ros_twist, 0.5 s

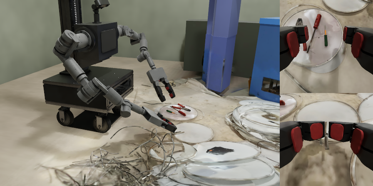R 614 -24 69, 64 53 -55, 63 -78 -1, 2. L 467 360 146, 55 -28 -79, -49 -87 -3, 106. Camera 941 -1677 952, -32 88 -34, 94 34 0

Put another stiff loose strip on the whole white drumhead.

right_twist: {linear: {x: 0.105, y: 0.009, z: -0.032}, angular: {x: -0.06, y: 0.09, z: -0.07}}
right_gripper: {position: 0.000}
left_twist: {linear: {x: 0.000, y: 0.000, z: 0.000}, angular: {x: 0.00, y: 0.00, z: 0.00}}
left_gripper: {position: 0.106}
